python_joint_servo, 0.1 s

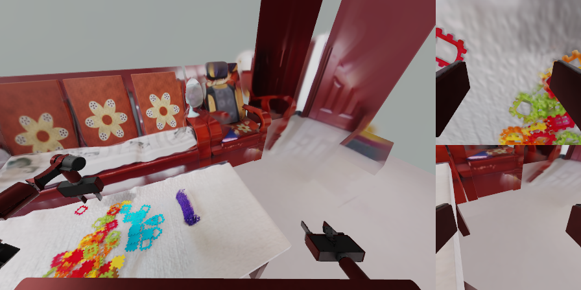R joints 70 -73 -80 -115 22 29 -2, 416 -425 127, 92 -1 -39, -1 -100 0, 92. L joints -121 -50 117 -74 -45 88 -23, 569 682 86, 4 3 -100, 23 -97 -3, 66. Torso joints 438. Base. Camera 88 0 793, 81 0 -58, 0 -100 0
right.servo_j([1.216, -1.268, -1.393, -2.009, 0.379, 0.512, -0.034])
right.gripper.move(0.092)
left.servo_j([-2.104, -0.866, 2.050, -1.290, -0.777, 1.544, -0.395])
left.gripper.move(0.066)
torso.move(0.438)
base.move(0.000, 0.000, 0.000)

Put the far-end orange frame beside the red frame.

left.servo_j([-2.103, -0.954, 2.043, -1.338, -0.714, 1.617, -0.692])
